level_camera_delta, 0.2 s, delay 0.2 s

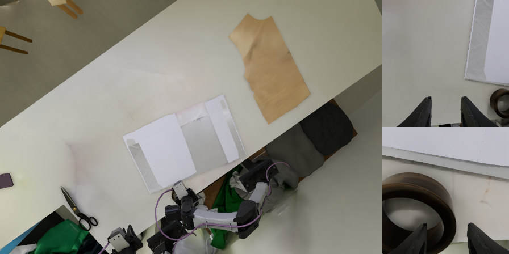R 78 1114 -529, 3 100 1, 83 -2 55, 36. L -185 883 -575, -18 91 39, 86 -5 51, 26. Camera 1159, 9 98 -16, 100 -9 0

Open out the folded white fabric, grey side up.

R515469528501503505499 L524519535504498501499
